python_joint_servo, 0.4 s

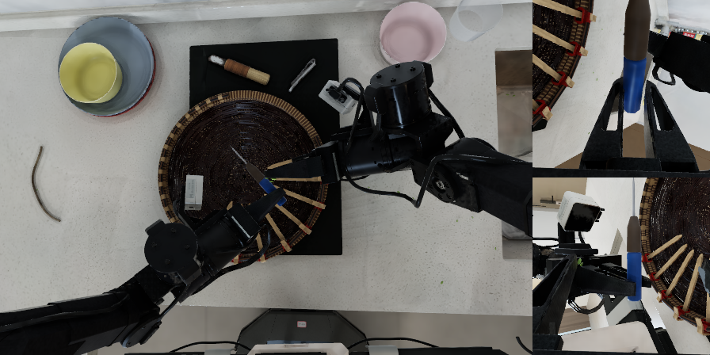R joints 27 109 -71 -3 51 27, 342 -13 185, -5 93 -37, 24 -35 -91, 95. L joints -48 102 -29 -61 1 -75, 298 13 168, 55 -73 -41, 25 -32 91, 13. Camera 297 -26 706, 6 9 -99, -6 -99 -10
right.servo_j([0.469, 1.896, -1.232, -0.049, 0.898, 0.466])
right.gripper.move(0.095)
left.servo_j([-0.841, 1.779, -0.499, -1.073, 0.022, -1.301])
left.gripper.move(0.013)

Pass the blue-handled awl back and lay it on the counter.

right.servo_j([0.507, 1.655, -1.083, 0.050, 0.570, 0.421])
right.gripper.move(0.101)
left.servo_j([-0.807, 1.694, -0.555, -0.845, 0.180, -1.517])
left.gripper.move(0.000)
